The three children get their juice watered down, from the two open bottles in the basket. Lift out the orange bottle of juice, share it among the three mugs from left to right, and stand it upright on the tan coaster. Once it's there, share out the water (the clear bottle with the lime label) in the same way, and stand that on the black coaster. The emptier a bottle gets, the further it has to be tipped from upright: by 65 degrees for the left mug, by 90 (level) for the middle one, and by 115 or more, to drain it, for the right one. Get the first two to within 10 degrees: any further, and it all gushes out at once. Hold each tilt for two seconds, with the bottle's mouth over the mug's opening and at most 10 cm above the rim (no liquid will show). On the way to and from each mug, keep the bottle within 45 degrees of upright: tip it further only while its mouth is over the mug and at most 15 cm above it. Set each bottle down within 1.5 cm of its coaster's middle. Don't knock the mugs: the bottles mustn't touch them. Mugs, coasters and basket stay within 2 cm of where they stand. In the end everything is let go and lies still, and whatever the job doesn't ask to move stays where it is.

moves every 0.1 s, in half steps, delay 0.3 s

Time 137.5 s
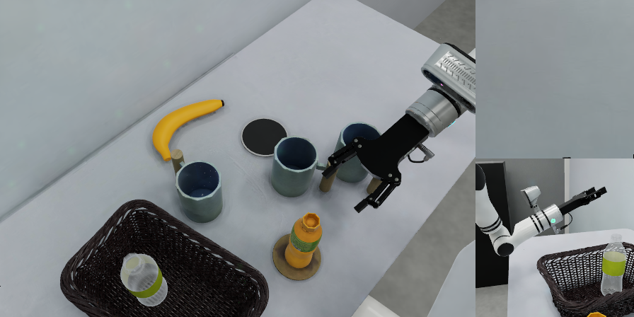C557 R537627318426545449443499582061e646574345 L421614264425462554563485576063e508599220

R442476472490494504500e447500546
R433478469490494504500e434496552
R429480464492492500500e421490556
R429484464493490495500e411482557
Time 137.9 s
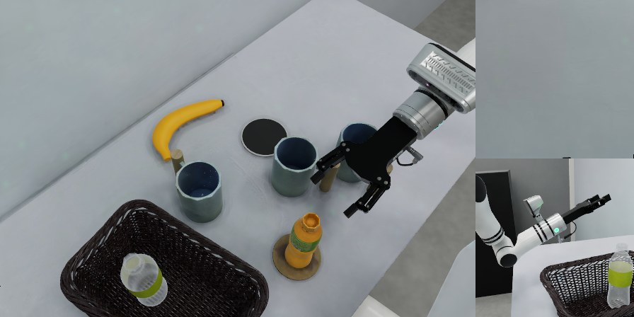C557 R531625314427541445440502580061e640574350 L421614264425462554563485576063e508599220

R431488463496490496500e403474554
R432496467499492493500e397466548
R435506473505496490500e395458539
R436512483509498489500e394450532
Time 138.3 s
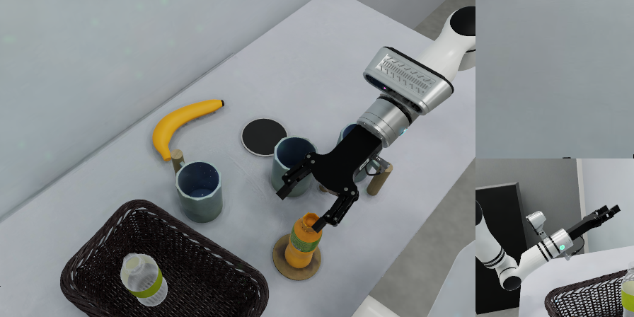C557 R518622306431538438437510577061e625572360 L421614264425462554563485576063e508599220

R439516493513498488500e396444522
R439518507517500489500e400440513
R441518516520502492500e408438503
R444514524522504494500e418438496
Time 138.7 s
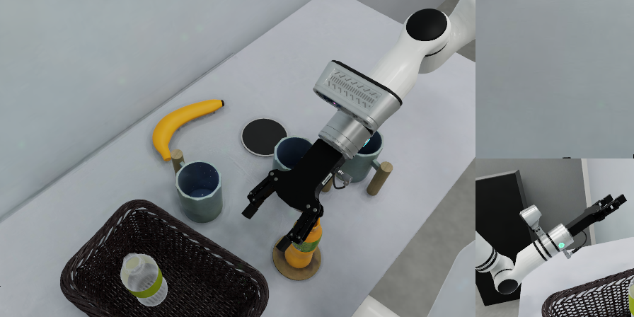C557 R507624301436544437436514575061e607565367 L421614264425462554563485576063e508599220

R446508530523506495500e428442490
R452504533521506497500e440448487
R458500531518504499500e452456487
R465496527514504501500e465468489
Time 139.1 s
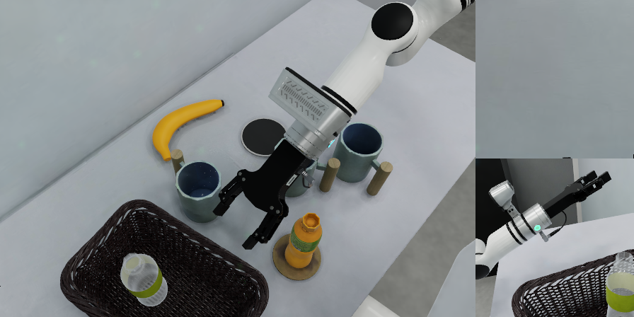C557 R496630305439558446439509579061e587552368 L421614264425462554563485576063e508599220

R477494516508502503500e480480493
R490496507e493492498
R497500503
hold
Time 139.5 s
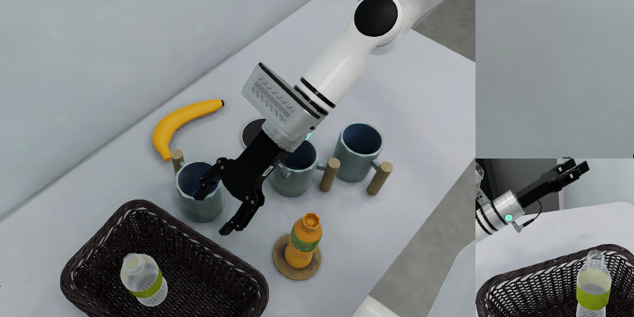C557 R489630310438564455442501581061e579544366 L421614264425462554563485576063e508599220

hold
hold
R488504490499508501500
R475510479497514506500
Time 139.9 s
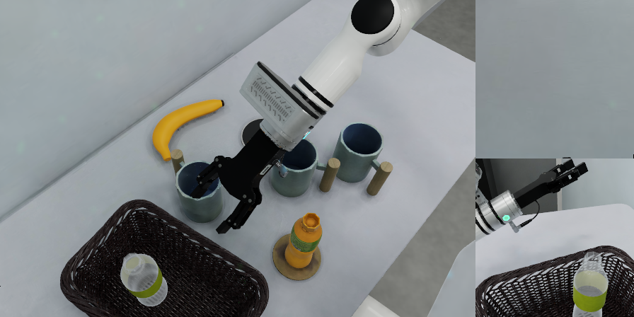C557 R488630311437564456442500582061e578544366 L421614264425462554563485576063e508599220

R468516456493516510500
R463522450491518511500
R457530444490518512500
R454532444490520512500
R475524464494514505500
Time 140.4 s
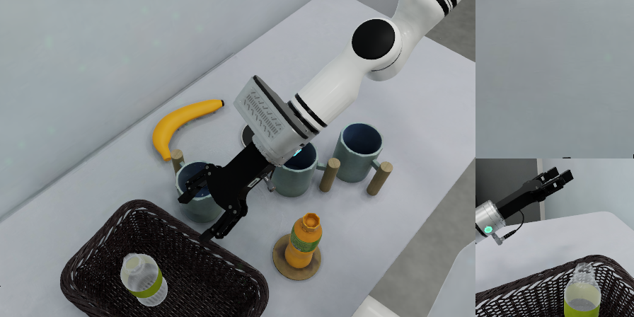C557 R482632308429559462452498587061e576550364 L421614264425462554563485576063e508599220

R475524464496510504500
R460528469495512507500
R474522469496506504500
R481524477
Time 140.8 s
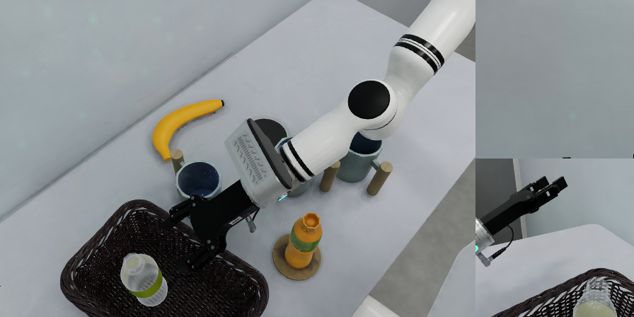C557 R474637300421553468462499593061e573565357 L421614264425462554563485576063e508599220

R474526486
R477522486
R484518485
R485516489
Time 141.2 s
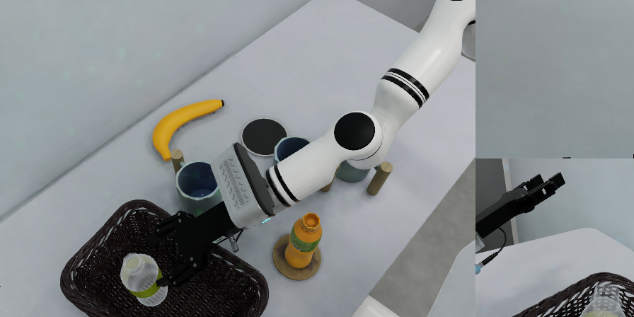C557 R468642296419550471466499594061e571573351 L421614264425462554563485576063e508599220

R485514489
R492510491
R492508491
R492510491
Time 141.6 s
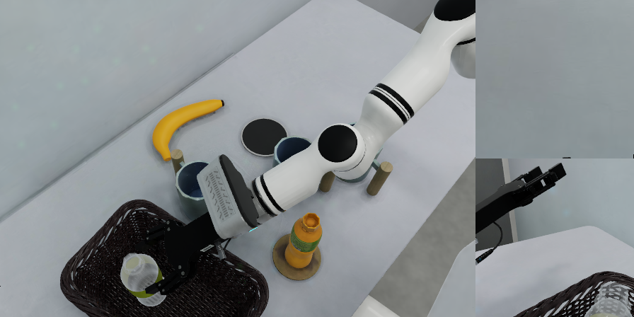C557 R464645295419550471466499594061e569576346 L421614264425462554563485576063e508599220

R490510493
R493510493
R493508493
R497506494
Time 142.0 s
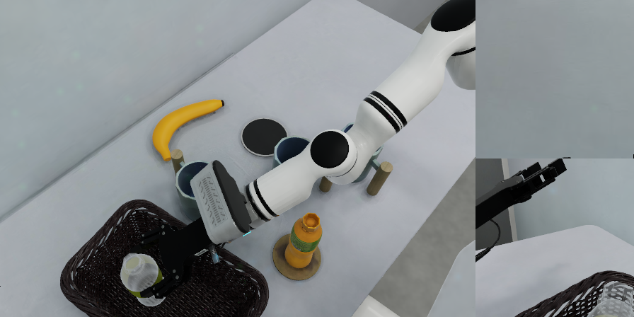C557 R462647294419550471466499594061e568578344 L421614264425462554563485576063e508599220

R500502494
hold
hold
hold
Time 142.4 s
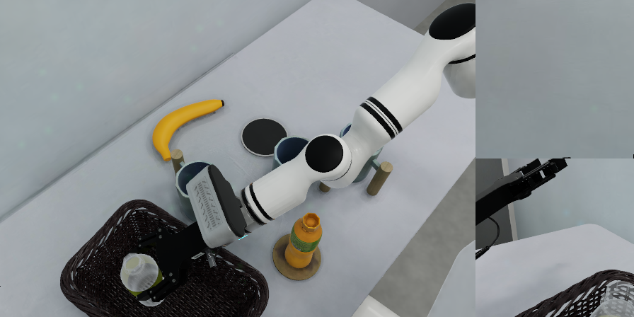C557 R461648293419550470466500594061e568579342 L421614264425462554563485576063e508599220

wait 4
R500500500500500500460
R500500500500500500460
R500500500500500500460
R500500500500500500460
R500500500500500500460
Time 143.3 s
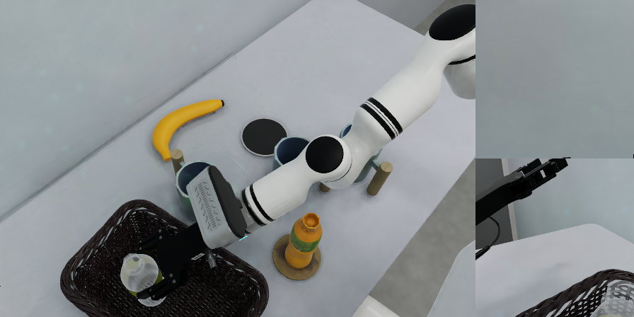C557 R461649293419550470466500594054e568580342 L421614264425462554563485576063e508599220

R500486500
R500474500
R496446501
R494428505
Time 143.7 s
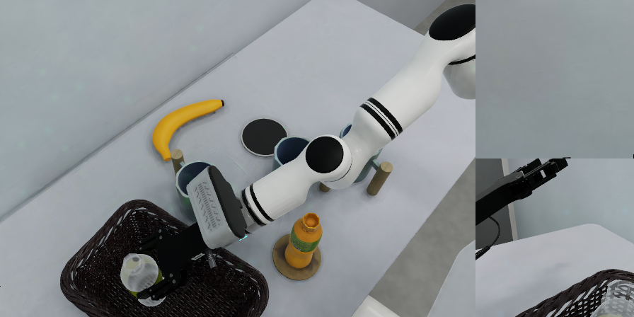C557 R461649293419551470466500594054e567578342 L421614264425462554563485576063e508599220

R495418513504502504490
R498418521508504503490
R499422528511504503490
R497420532513504505490
